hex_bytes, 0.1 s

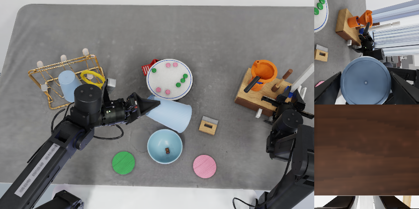R 449 881 403, 42 15 89, -90 0 43, 16. L -32 699 273, 89 33 30, 38 -92 -11, 60. Camera 976, -2 93 37, 100 2 0

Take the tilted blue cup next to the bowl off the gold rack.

800800800800800800FFF7E180E81C7DE7F77DFCBE
